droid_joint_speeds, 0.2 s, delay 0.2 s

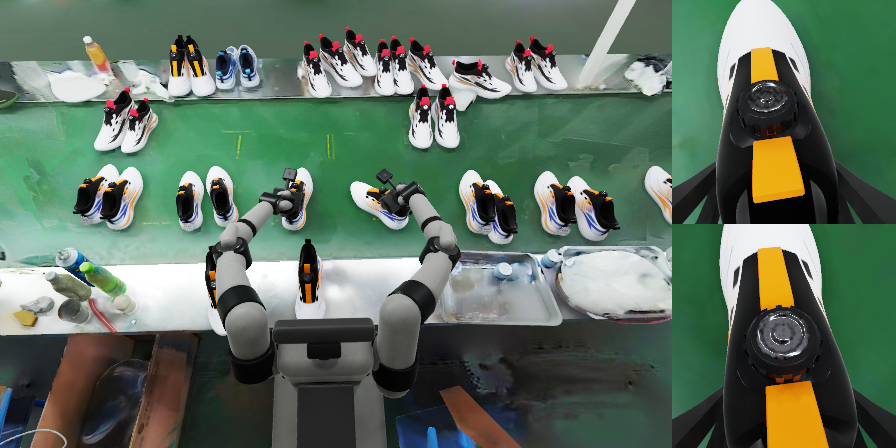R joints -54 29 -56 -52 35 34 -32, 594 -250 53, 36 24 -90, 63 -77 5, 61. L joints -57 15 -69 -46 80 24 6, 621 99 52, 57 -22 -79, -30 -95 5, 63. Camera -179 -4 1315, 48 -3 -88, -5 -100 1

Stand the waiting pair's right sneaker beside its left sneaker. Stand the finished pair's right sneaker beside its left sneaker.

[-0.20, 0.35, -0.30, -0.44, -0.04, -0.24, -0.34, 0.77, -0.27, 0.65, -0.23, -0.86, 0.40, 0.00, 0.24, 0.75]
